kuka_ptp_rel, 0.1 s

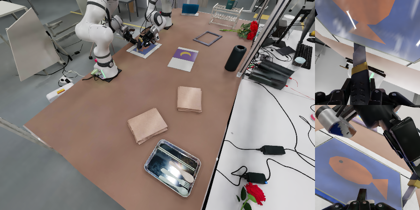R joints 104 45 15 -110 -59 92 131, -24 -54 24, 91 -7 -40, 14 -87 48, 0. L joints -60 34 -19 -126 -139 137 -32, 50 -132 75, -29 -87 -40, 92 -13 -38, 33. Camera 819 -1102 767, -30 51 -80, 87 50 -1

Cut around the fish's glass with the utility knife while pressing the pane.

L: PTP_REL {A1 0.52, A2 0.20, A3 0.23, A4 0.43, A5 1.18, A6 0.00, A7 -0.73}
L: GRIP(0.0)
